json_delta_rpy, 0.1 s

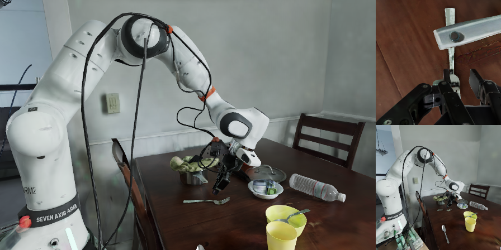R 509 -134 55, -30 37 -88, 80 61 -2, 32. Camera -109 -628 496, 68 70 -22, 71 -70 -4

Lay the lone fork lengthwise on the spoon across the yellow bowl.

{"arm": {"position": {"x": -2.2, "y": 2.7, "z": -6.4}}}
